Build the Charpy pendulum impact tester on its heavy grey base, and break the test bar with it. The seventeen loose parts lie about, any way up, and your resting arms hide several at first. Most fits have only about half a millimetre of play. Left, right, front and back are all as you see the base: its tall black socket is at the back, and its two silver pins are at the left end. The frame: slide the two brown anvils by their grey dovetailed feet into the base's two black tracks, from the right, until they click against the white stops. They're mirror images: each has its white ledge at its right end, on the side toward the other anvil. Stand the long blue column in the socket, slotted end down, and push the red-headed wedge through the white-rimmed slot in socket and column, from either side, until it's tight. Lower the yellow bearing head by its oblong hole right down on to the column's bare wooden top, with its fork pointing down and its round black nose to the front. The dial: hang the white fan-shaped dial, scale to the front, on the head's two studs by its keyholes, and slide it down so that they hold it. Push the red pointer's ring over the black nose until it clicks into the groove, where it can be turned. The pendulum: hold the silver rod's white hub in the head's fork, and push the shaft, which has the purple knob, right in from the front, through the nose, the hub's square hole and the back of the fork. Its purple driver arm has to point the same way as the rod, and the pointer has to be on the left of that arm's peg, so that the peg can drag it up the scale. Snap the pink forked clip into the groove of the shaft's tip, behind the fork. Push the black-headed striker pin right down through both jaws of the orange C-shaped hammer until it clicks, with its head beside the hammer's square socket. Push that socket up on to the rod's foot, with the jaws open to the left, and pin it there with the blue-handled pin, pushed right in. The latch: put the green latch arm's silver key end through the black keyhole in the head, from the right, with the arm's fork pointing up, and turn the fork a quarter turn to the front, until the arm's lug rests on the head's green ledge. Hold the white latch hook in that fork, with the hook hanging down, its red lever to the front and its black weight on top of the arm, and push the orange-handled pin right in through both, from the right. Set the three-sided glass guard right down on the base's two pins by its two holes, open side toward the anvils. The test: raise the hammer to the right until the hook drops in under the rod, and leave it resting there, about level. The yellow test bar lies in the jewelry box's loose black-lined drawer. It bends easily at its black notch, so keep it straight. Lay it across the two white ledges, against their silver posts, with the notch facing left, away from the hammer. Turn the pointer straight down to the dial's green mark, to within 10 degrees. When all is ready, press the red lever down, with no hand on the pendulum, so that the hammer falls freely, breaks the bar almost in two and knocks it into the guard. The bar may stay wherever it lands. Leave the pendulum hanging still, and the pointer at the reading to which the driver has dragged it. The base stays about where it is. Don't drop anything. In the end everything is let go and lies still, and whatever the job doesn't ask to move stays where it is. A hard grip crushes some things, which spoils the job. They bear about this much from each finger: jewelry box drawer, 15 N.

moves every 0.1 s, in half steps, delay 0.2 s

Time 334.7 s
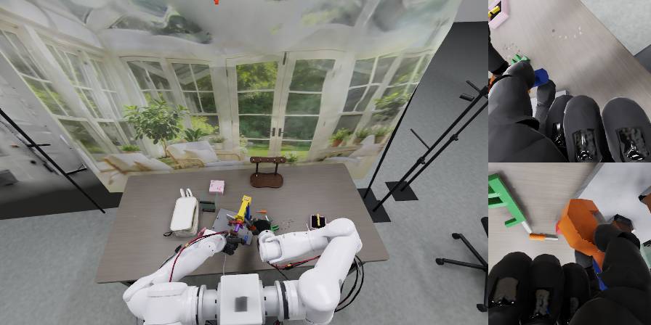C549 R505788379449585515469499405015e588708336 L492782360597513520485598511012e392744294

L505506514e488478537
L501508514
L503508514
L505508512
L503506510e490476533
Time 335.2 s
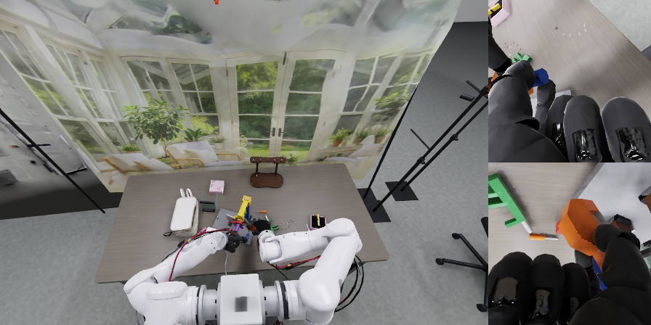C549 R505788379449585515469499405015e588708336 L494784363597513520485598511012e392742299

L502502504e486476529
L496502502
hold
hold
hold
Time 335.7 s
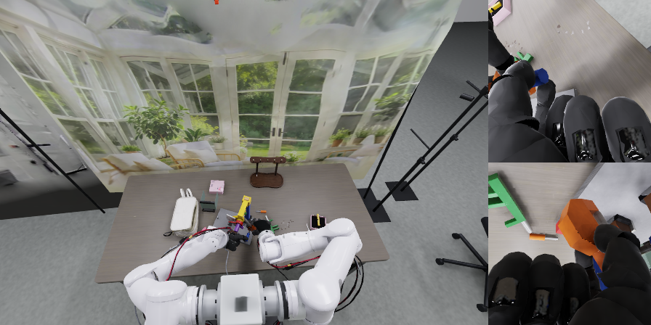C549 R505788379449585515469499405015e588708336 L495784364597513520485598511012e391739303

L502504500502502500492
L506506500504502498492
L504504498
Le493488510
Le493488510
hold
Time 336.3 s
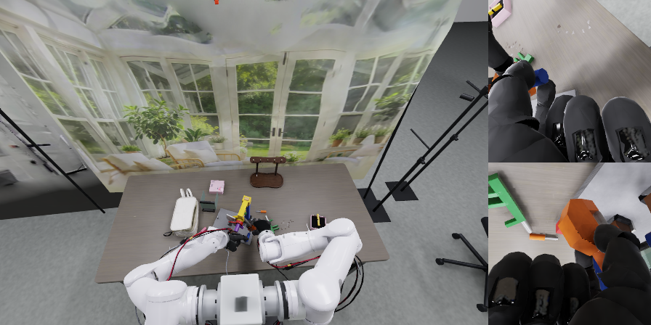C549 R505788379449585515469499405015e588708336 L495785364597511520486598513012e391739304

hold
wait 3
L502500506
L502500508502496500492
L504500508
L504500504e495486516
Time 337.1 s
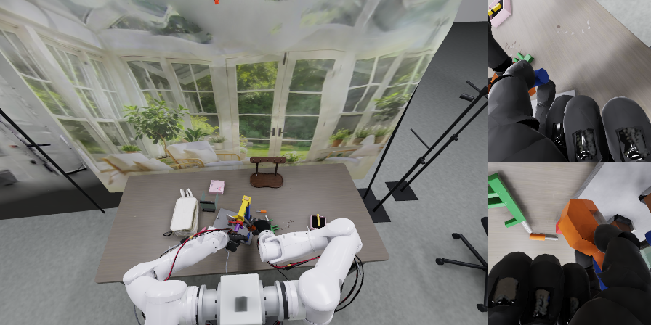C549 R505788379449585515469499405015e588708336 L495785365597512520485598513012e390738305

L504500504e493482520
L498502504
L500502504
L500502504
hold
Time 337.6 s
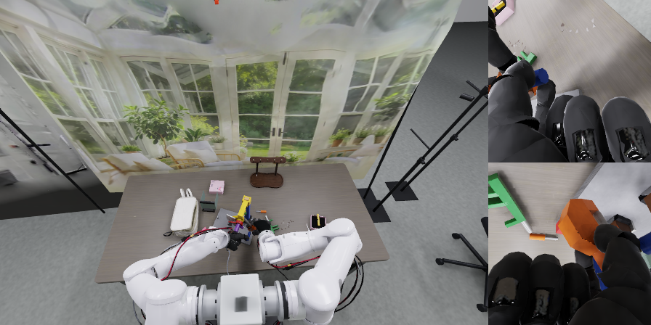C549 R505788379449585515469499405015e588708336 L496785366597511521486598514012e390736307

L502500504
L502500504
L502500504
L502500504
L502500504
